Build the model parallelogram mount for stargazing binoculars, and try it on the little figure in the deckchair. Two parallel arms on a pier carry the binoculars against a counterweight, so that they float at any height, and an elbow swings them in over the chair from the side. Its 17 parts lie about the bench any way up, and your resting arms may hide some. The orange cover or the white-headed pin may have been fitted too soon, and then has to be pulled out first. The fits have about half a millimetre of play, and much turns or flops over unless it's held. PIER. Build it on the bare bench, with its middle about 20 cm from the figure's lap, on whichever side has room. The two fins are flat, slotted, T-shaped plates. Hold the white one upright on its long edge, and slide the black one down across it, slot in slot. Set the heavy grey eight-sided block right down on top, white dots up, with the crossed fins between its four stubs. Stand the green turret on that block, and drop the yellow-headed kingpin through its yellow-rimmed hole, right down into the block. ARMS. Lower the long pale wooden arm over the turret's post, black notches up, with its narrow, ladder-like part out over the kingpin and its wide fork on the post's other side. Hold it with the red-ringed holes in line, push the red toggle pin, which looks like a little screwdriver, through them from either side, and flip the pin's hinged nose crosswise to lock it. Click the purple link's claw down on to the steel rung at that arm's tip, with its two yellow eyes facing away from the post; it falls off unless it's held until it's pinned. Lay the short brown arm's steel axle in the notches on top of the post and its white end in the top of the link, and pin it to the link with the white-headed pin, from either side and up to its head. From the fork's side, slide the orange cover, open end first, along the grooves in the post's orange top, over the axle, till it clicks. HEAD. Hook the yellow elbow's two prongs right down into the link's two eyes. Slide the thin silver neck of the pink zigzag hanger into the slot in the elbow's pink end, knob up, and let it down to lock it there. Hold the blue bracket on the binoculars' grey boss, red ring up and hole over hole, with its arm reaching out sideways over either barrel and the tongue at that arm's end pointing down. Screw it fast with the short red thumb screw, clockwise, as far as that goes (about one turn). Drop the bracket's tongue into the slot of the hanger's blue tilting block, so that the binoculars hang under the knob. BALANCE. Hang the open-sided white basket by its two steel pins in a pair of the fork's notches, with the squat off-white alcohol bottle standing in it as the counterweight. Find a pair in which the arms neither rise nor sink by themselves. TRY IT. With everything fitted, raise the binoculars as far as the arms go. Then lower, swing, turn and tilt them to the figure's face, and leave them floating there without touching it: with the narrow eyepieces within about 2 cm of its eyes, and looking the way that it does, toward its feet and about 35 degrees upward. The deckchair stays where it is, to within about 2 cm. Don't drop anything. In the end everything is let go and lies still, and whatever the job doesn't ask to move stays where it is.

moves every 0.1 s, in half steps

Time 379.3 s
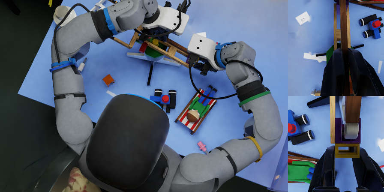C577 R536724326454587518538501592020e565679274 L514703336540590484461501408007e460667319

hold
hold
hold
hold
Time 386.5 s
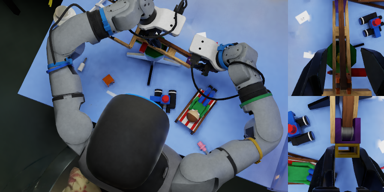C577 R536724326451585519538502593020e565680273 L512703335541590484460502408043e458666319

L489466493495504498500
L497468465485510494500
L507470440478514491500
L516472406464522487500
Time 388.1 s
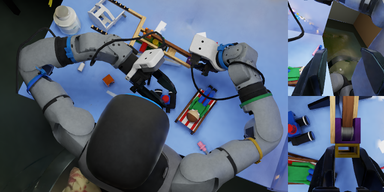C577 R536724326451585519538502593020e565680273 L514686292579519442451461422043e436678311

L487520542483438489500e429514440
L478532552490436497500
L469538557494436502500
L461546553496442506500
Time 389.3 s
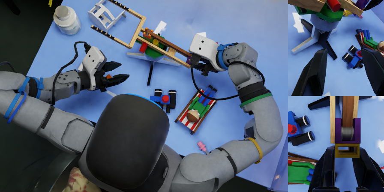C577 R536724326451585519538502593020e565680273 L484718319581543539555464425043e423663292

L382580526502452537500
L377578519503454539500
L376578515502454542500
L385574510500458538500
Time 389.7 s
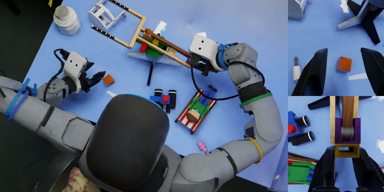C577 R536724326451585519538502593020e565680273 L465730325556556560580482443043e422665291

L392570505500462536500
L407560500498470530500
L418552496496474527500
L439538494496482520500
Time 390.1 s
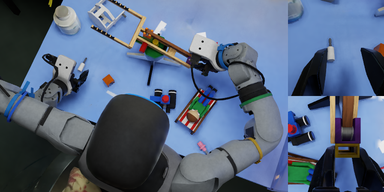C577 R536724326451585519538502593020e565680273 L451738327536562570590496458043e421669291

L454532488494486515500
L470520487493494511500
L482516483494496506500
L485514482493498504500
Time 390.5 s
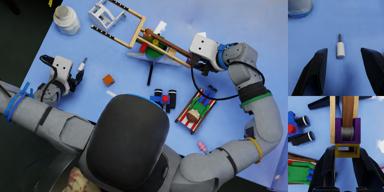C577 R536724326451585519538502593020e565680273 L448739328531563572592500461043e420670291

L488514483493498504500
L488512483493500504500
L490512482493500504500
L491510486494500502500
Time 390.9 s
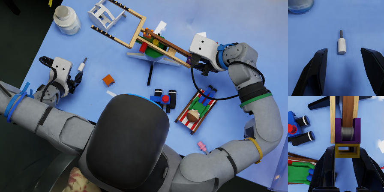C577 R536724326451585519538502593020e565680273 L447740327529564571592500462043e420670291

L495506491
L496502495
hold
hold
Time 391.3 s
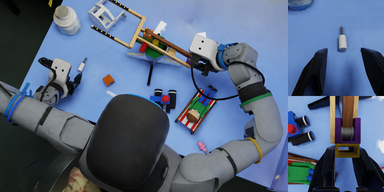C577 R536724326451585519538502593020e565680273 L447741326529565570592500462043e420670291

hold
hold
L504508505500500500487
L506516511500500500487
L509530520500500500492
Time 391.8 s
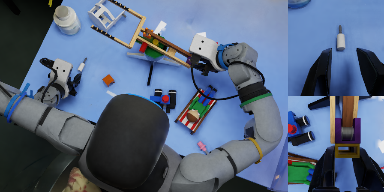C577 R536724326451585519538502593020e565680273 L448743326530566569592499461031e420672291

L510536528
L510538530
L508534529
L505528526
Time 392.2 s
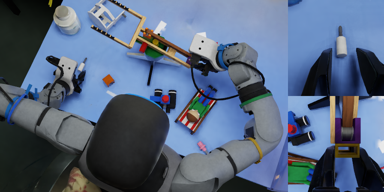C577 R536724326451585519538502593020e565680273 L449749330530566569592499461031e419679291

L503522522
L503516520
L504510518
L503504514
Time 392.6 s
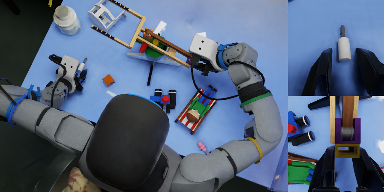C577 R536724326451585519538502593020e565680273 L450753332529566569592500461031e419683291

L503500509
L503498508
L504498507
L504498507
L504498507
L502498506
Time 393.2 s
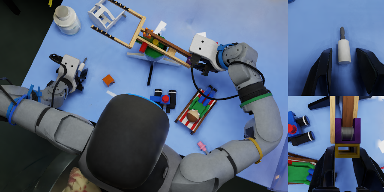C577 R536724326451585519538502593020e565680273 L450753332530566569592500461031e420683291

L499498504
hold
hold
hold
hold
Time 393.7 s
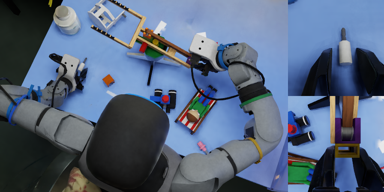C577 R536724326451585519538502593020e565680273 L450753333529566570592500461031e420683291

L503500501500498500469
L501500502500498500469
L502500499498500501482
L501500497498500501487
